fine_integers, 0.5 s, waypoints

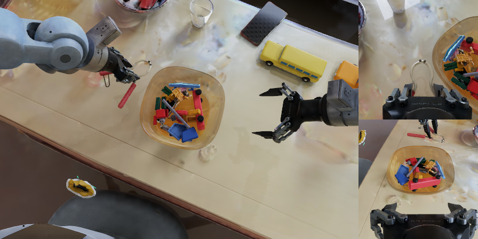R 460 -310 169, 0 66 -75, 100 0 0, 103. L 518 42 111, 30 -27 -92, -68 -74 0, 43. Camera 205 -155 869, 26 4 -96, 24 -97 2
46037,-31043,16880,-18000,-17952,-6809,10262,51775,4175,11088,27356,-10697,5768,4327

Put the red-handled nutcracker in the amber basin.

46028,-31033,16868,-18000,-17951,-6810,10340,51816,-6984,11480,27385,-10696,5808,2818
